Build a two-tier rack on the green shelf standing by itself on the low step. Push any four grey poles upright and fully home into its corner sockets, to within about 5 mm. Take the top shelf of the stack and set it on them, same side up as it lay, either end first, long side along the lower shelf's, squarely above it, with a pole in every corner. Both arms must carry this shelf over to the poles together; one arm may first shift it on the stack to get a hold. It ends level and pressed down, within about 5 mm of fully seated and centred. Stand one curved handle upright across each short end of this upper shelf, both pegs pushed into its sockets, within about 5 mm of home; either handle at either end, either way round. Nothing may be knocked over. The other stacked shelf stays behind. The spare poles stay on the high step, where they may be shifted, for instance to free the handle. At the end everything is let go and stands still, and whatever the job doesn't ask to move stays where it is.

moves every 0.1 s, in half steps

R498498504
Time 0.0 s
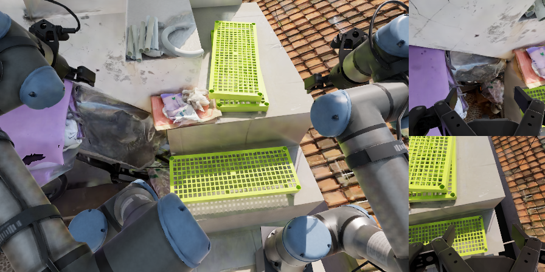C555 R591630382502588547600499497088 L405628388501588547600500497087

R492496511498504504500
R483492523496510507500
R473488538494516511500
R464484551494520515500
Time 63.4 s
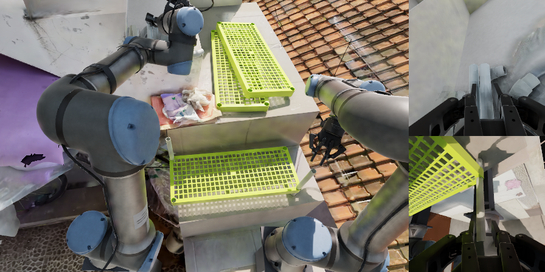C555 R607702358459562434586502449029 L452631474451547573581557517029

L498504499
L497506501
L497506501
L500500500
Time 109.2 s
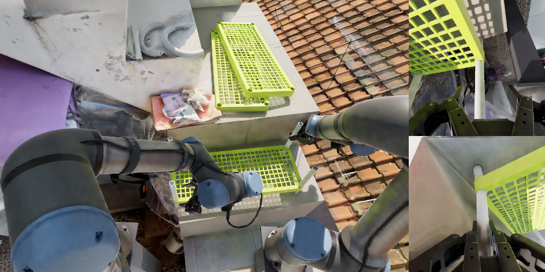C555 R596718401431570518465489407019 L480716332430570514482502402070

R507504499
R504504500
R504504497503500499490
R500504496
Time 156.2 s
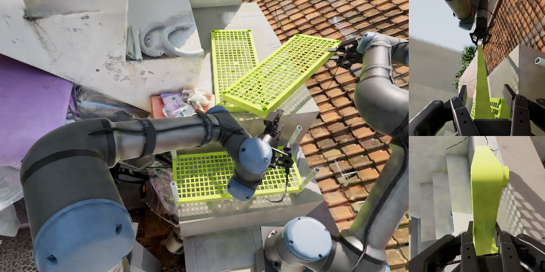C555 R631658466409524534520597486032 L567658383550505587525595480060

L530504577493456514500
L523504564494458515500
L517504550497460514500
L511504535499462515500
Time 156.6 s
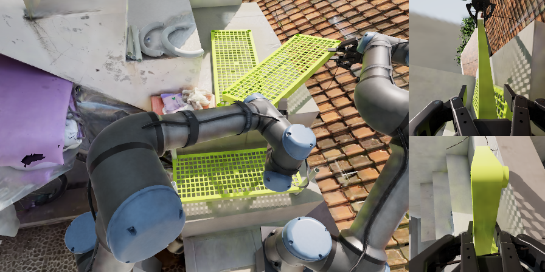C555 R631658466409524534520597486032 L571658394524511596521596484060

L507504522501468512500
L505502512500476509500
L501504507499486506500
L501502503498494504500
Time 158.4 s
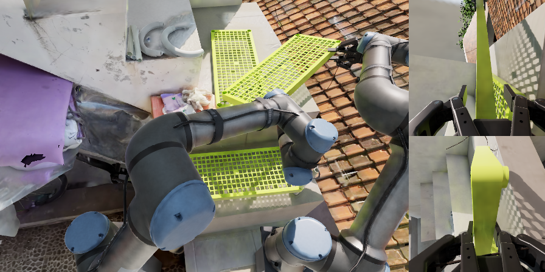C555 R631658466409524534520597486032 L573660401510511599518597487060

L501502516
L500502513
L501502512501498498500
L502502510
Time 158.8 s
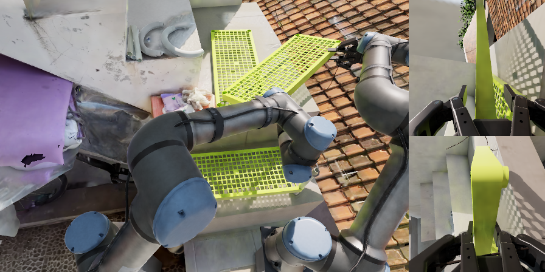C555 R631658466409524534520597486032 L573661403510511599519597487060

L502502510
L500502509
L498502508500500500488
L499500506500500500488
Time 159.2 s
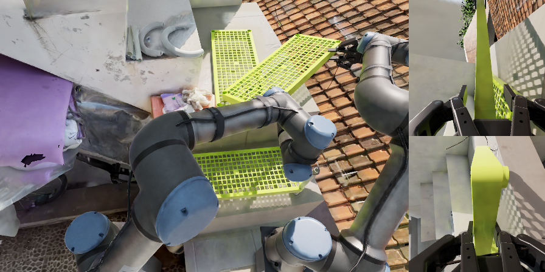C555 R631658466409524534520597486032 L573661405509511599519597487054

L499500506500500500489
L499500506
L500502509
L501502507
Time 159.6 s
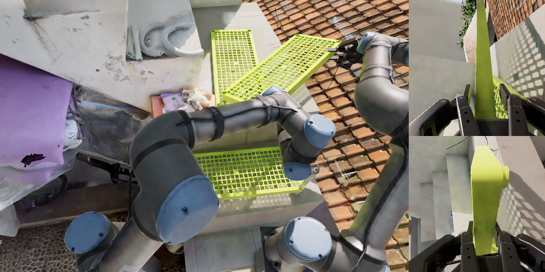C555 R631658466409524534520597486032 L573661405510511599519597487048

L501500507
L499500506
L498500508
L498502508
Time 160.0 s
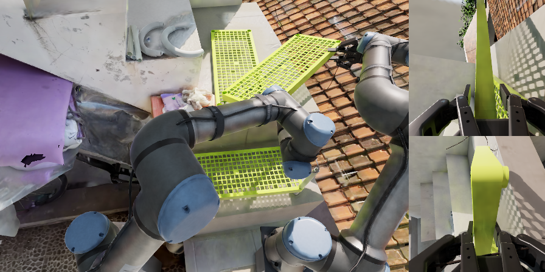C555 R631658466409524534520597486032 L574661406510511599519597487048

L499502506
L501500507
L500500504500500500460
L500500504500500500460
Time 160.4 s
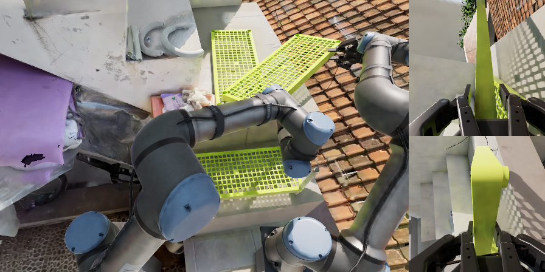C555 R631658466409524534520597486032 L574661407510511599519597487039

L499500502500500500460
L497500501500500500468
L497500501500500500468
L497500501500500500468
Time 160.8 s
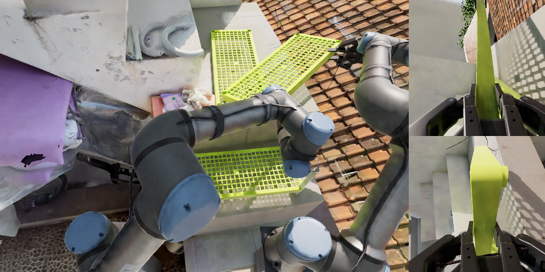C555 R631658466409524534520597486032 L574661407510511599519597487032

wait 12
R500476500 L497478501
R500452500504500502490 L497456501
R498454490504498502490 L493458492
R496476478501496503490 L490478481
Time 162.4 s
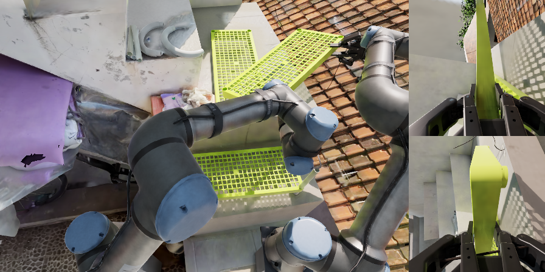C555 R631652465408522533519597487032 L573656407510511599519597487032

R494496468 L486494475
R495496466 L487494473498500499490
R495496466498498499490 L486494475
R494498468498496499490 L487494473
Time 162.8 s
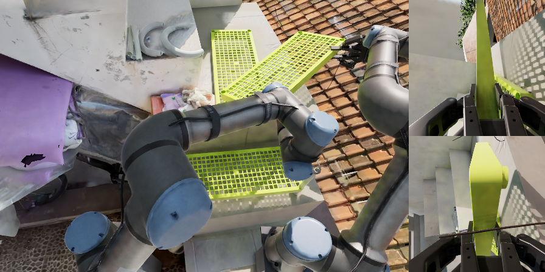C555 R630652460408523531519597486032 L571656402510512599519597486032

R493498467497494501490 L486494475500502500490
R493498467 L486494475
R494498465497496501490 L486494475
R495498466 L487494473498502499490
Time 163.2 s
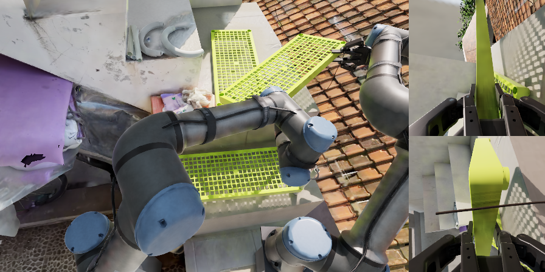C555 R629651454407523529519597485032 L569655397511512599519597486032

R494500465497496501490 L487494473
R494500465499496502490 L486496475
R493500467499494502490 L486496475
R494500465 L486496475
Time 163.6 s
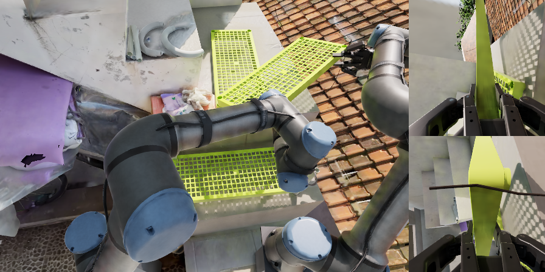C555 R627651448406522526518597485032 L567655393512513598519597485032

R495500475 L491494479500500500490
R496500473498496499490 L488494480
R494500472 L488496480499502502490
R494502465499494502490 L484496474
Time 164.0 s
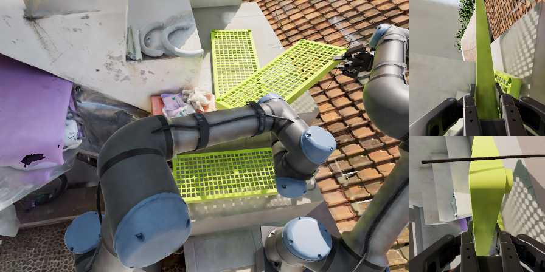C555 R626651443405522524519597484032 L565655389512514598518597484032

R494500465 L486496475
R493502467499494502490 L487498473
R493504467 L486498475
R493502467499494502490 L486496475502500501490
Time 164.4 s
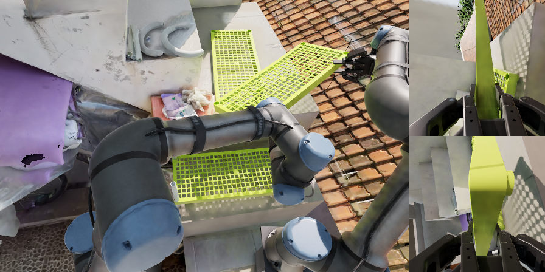C555 R625651437405521521518597485032 L563655384513514598518597484032

R493502467 L485496476
R493502467501496503490 L485498476502502501490
R493504467 L485498476
R493504467501496503490 L485498476502502501490
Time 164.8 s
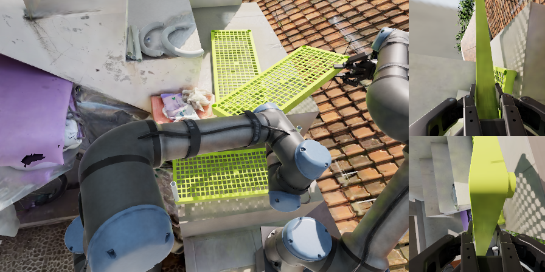C555 R624652432404520519517597485032 L561655380513513598517597484032

R493504467 L486498475
R493504467501496503490 L485498476503500504490
R494504465 L485498476
R495502475501496503490 L489498483
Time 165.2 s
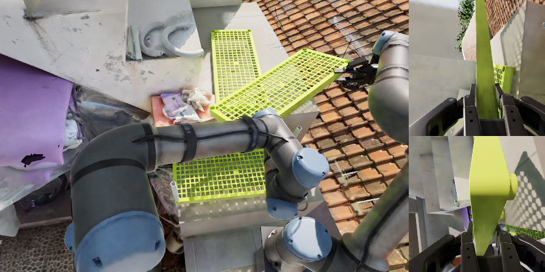C555 R623652426403518518516598486032 L558655375514513598515598485032

R493502474 L489498483502502501490
R493504474 L487500482
R492510469501498503490 L484500478504502502490
R493506467 L484500478
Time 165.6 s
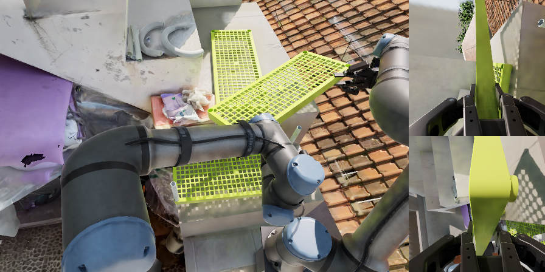C555 R621653421403517516515598487032 L556656372514512598514598486032

R491504466503498504490 L483500477503500504490
R491504466 L483500477
R491504466503498504490 L483500477503502504490
R494504477 L488500485
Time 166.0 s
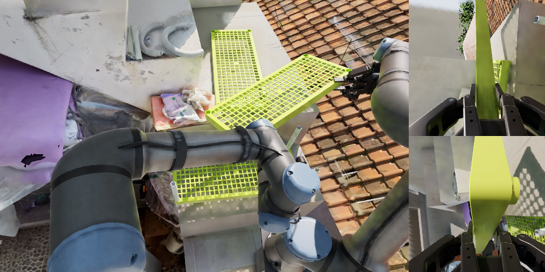C555 R620654415402515516513598488032 L553657368515511598512599487032

R494504477 L488500485
R493504474502502501490 L488502485502500501490
R491506466 L482502479
R490506468504502502490 L482502479504502502490
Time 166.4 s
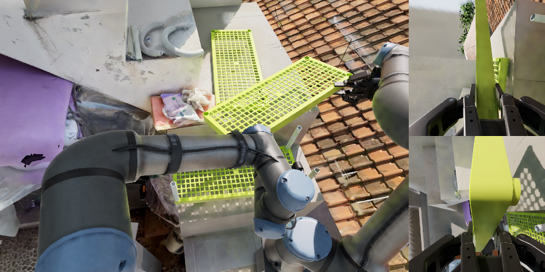C555 R619654411402514517512599489032 L551657365515510598511599488032

R490506468503500504490 L482502479504502502490
R490508468 L483502480505502503490
R490506468503500504490 L483502480
R494504477 L487500486
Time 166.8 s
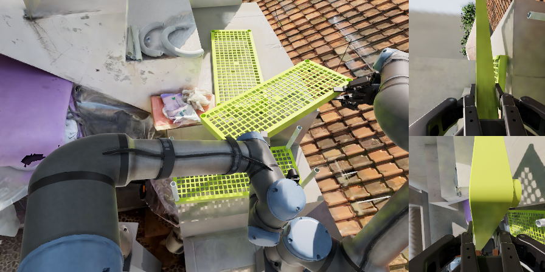C555 R617656405402512517510599491032 L548658361516508598509599490032

R492504476504500502490 L487500486502500501490
R492506476 L485502485503500504490
R489508469504502502490 L481504481
R489508469504502502490 L480504483503502504490
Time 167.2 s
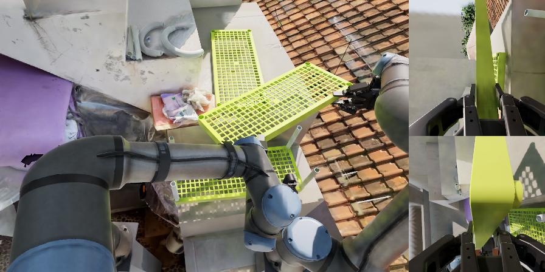C555 R615657401402511518509599492032 L546659358516507598507599491032

R490508468505502503490 L480504483
R490508468 L480502483504502502490
R490508468503502504490 L482504482504500502490
R492506477 L486502488
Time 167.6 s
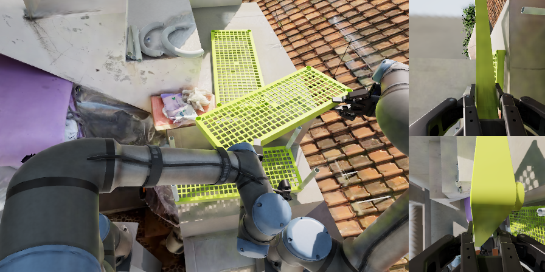C555 R613658395402509520508600495032 L542660355517506598505600493032

R491506479503502504490 L486502488504500502490
R490506477 L483504489
R487508468504502502490 L479504484504500502490
R487508468504504502490 L479504484504500502490
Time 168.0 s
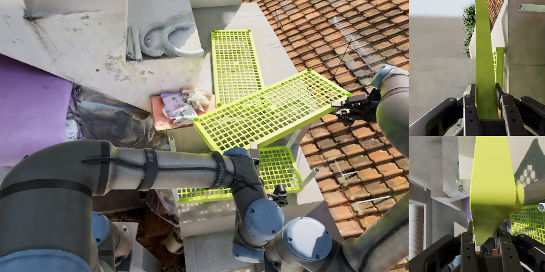C555 R612659391402507521506600496032 L539661353517504598504600495032

R487510468504504502490 L479504484
R486510470504504502490 L479506484504502502490
R488510471 L481506485
R491506479504502502490 L485502490504500502490
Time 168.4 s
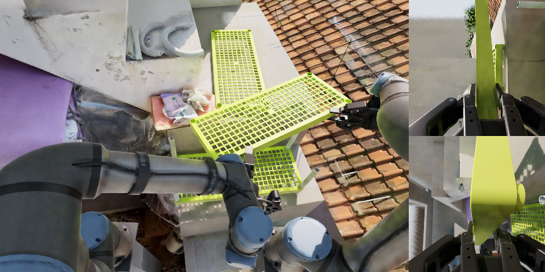C555 R609661386403506523505600498032 L536663350518503598503600497032

R491506479 L485502490
R488508476504502502490 L482504491504500502490
R486512470504504502490 L477506488
R486512470 L477506488504500502490
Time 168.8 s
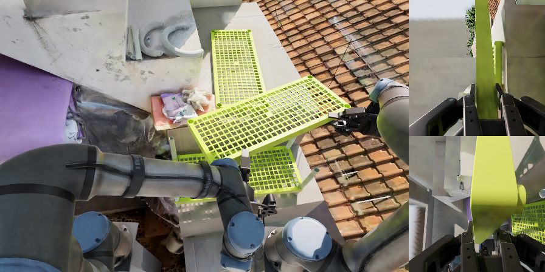C555 R608662382403504525504600500032 L533664349517501598502600498032

R486510470504504502490 L478506486
R485510472 L477506488504500502490
R487510473504504502490 L479506489
R486510475 L478506491504500502490
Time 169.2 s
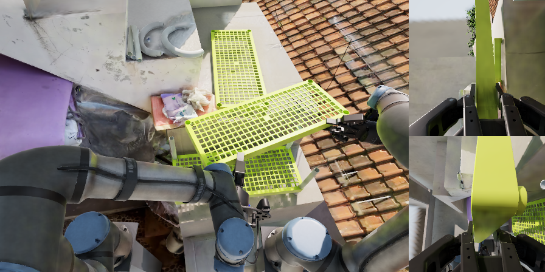C555 R605664377404503527503600501032 L529665346518500598500600500032

R484510474504504502490 L478508491
R483510473 L475508491504500500490
R484512471504504502490 L476508490504500502490
R484512471 L476508490
